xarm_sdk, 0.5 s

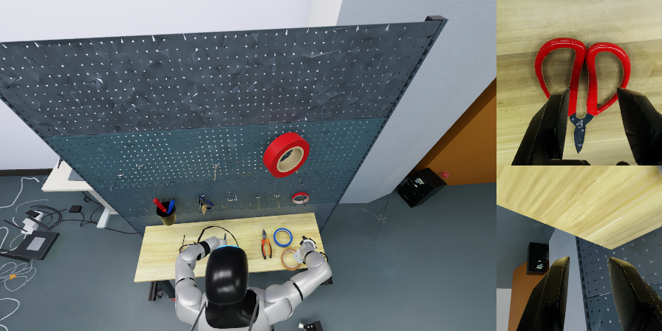R 302 -354 106, 48 -33 -81, 69 71 12, 30. L 269 91 37, 6 9 -99, 0 100 9, 38. Camera -91 -58 1198, 63 0 -77, -1 -100 -1
right.set_servo_cartesian([301.5, -353.5, 106.3, 171.6, 34.6, 131.1])
right.set_gripper_position(314)
left.set_servo_cartesian([269.3, 91.3, 37.2, 175.0, 3.7, 179.9])
left.set_gripper_position(392)

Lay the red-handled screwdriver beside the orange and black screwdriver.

right.set_servo_cartesian([301.6, -353.5, 106.4, 171.6, 34.6, 131.1])
right.set_gripper_position(316)
left.set_servo_cartesian([274.1, 94.5, 101.4, 178.8, 10.0, 194.0])
left.set_gripper_position(462)
